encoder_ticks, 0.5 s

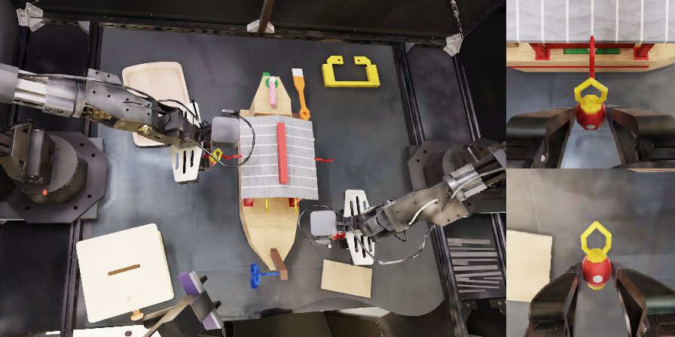R joints 23 6 28 -3 51 27, -140 -145 61, 2 9 -100, 100 0 2, 28. L joints 1 -20 48 -1 31 3, 9 148 124, -1 -52 -85, -100 1 0, 27. Camera -255 197 861, 31 -18 -93, -4 -98 18
2315,2111,2367,2013,2633,2353,28,2056,1818,2598,2039,2401,2080,27

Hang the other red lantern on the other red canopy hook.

2311,1917,2579,1717,2435,2639,0,2050,1891,2592,2037,2326,2083,0
